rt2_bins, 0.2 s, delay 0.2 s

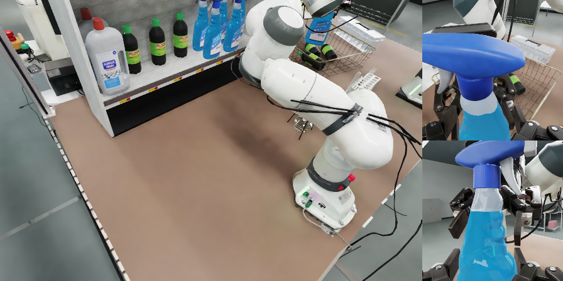R 469 -18 381, -70 71 0, 71 70 0, 75. L 471 -25 414, 40 -75 -52, -88 -48 2, 76. Camera -58 1145 768, 47 -47 -75, -63 -77 9

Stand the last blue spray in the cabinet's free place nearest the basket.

0 128 128 128 128 128 128 153 127 129 128 127 129 128 211
